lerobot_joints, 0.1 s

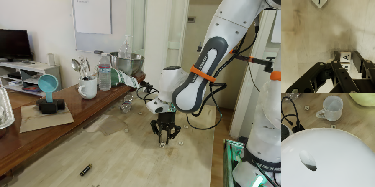R joints -4 -1 0 -162 -1 162 -94, 364 -25 16, 0 0 -100, -100 -1 0, 31. Camera 223 634 518, 35 -86 -38, -92 -39 5
{"j1.pos": -3.8, "j2.pos": -1.4, "j3.pos": -0.1, "j4.pos": -162.4, "j5.pos": -1.5, "j6.pos": 161.7, "j7.pos": -93.8, "grip.pos": 35}

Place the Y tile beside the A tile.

{"j1.pos": -4.4, "j2.pos": -6.1, "j3.pos": -0.4, "j4.pos": -162.2, "j5.pos": -1.5, "j6.pos": 156.8, "j7.pos": -91.0, "grip.pos": 35}
